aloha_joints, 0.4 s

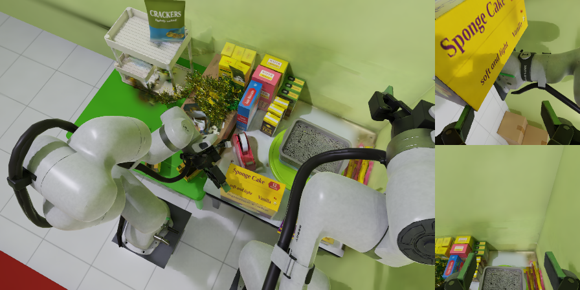R joints 0 -61 -4 -130 0 134 -2, 370 -290 741, 91 0 -42, 0 -100 0, 91. L joints -16 -23 7 -171 -60 108 59, 183 12 187, -37 -80 -47, -21 -42 88, 91. Camera -68 -78 1239, 35 17 -92, 43 -90 0
[-0.278, -0.400, 0.128, -2.980, -1.047, 1.886, 1.035, 1.00, 0.008, -1.071, -0.076, -2.267, -0.004, 2.335, -0.030, 1.00]

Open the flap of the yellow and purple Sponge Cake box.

[-0.286, -0.433, 0.086, -2.960, -1.078, 1.871, 0.970, 1.00, 0.008, -1.071, -0.076, -2.267, -0.004, 2.335, -0.030, 1.00]
